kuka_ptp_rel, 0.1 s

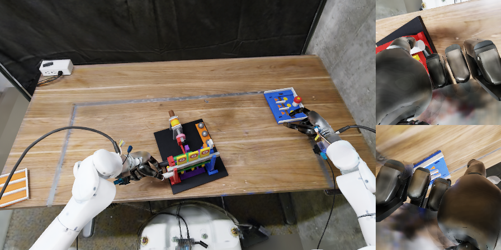R joints -78 -36 19 -106 -8 -14 10, 537 -418 94, 50 60 -63, -71 69 9, 48, tips -22 -137 241, -21 -196 242, 3 -143 142, 23 -147 143, 40 -148 124. L joints 63 42 19 -139 27 58 -58, 356 93 75, -42 -59 -69, 71 26 -66, 15, tips -40 154 229, -41 178 229, -19 151 138, 1 153 133, 18 163 120. Camera 34 36 875, 55 -5 -83, -10 -100 0

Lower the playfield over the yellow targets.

R: PTP_REL {A1 1.36, A2 -0.04, A3 -0.52, A4 1.08, A5 -0.36, A6 -1.01, A7 -0.51}
R: GRIP(50.6)
L: PTP_REL {A1 -0.03, A2 0.09, A3 0.04, A4 -0.02, A5 -0.15, A6 0.05, A7 0.11}
L: GRIP(0.0)
